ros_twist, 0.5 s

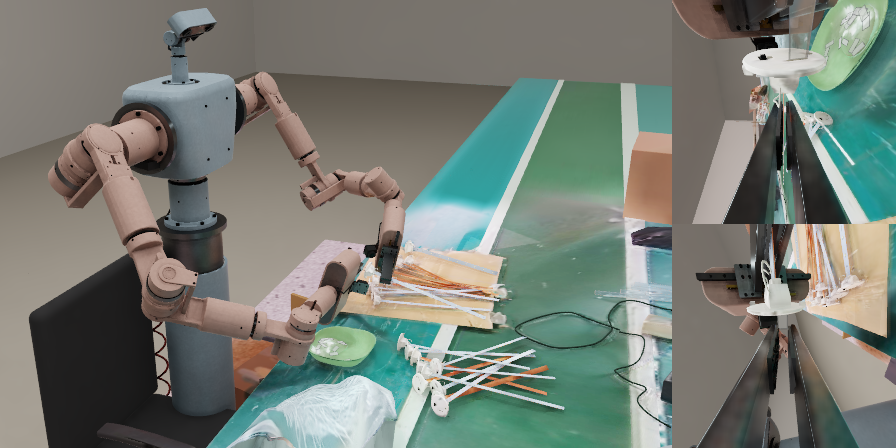R 472 -65 160, 0 100 -6, -30 -6 -95, 7. L 546 -67 144, 21 -94 -29, -24 24 -94, 2. Camera 978 -1621 863, -32 88 -34, 94 34 0

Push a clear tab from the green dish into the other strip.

right_twist: {linear: {x: 0.019, y: 0.000, z: -0.003}, angular: {x: 0.00, y: 0.00, z: 0.00}}
right_gripper: {position: 0.000}
left_twist: {linear: {x: 0.000, y: 0.001, z: -0.002}, angular: {x: 0.01, y: -0.01, z: -0.01}}
left_gripper: {position: 0.000}
